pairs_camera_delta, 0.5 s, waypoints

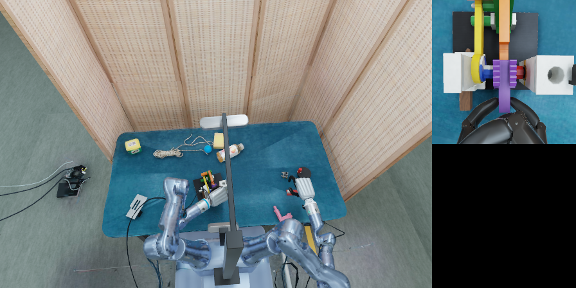R 385 214 1299, -73 6 68, -6 -100 3, 27, tips -31 99 111, -51 119 133, -52 87 95, -55 85 65, -70 83 53. L 4 279 1387, -7 27 96, 95 -27 14, 13, tips 18 102 109, 43 110 135, 38 76 82, 48 74 63, 62 70 51. Camera 1406, -1 -54 -84

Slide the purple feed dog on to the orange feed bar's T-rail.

R: position x=+0 y=+0 z=+0 grip=+4 thumb thumb_x=+0 thumb_y=+0 thumb_z=-1 index index_x=+0 index_y=+0 index_z=+0 | L: position x=-2 y=-6 z=+3 rotation rx=+0.2 ry=-0.2 rz=+0.0 grip=-13 thumb thumb_x=+0 thumb_y=+0 thumb_z=+0 index index_x=+0 index_y=-1 index_z=+0 little little_x=+0 little_y=+0 little_z=+0
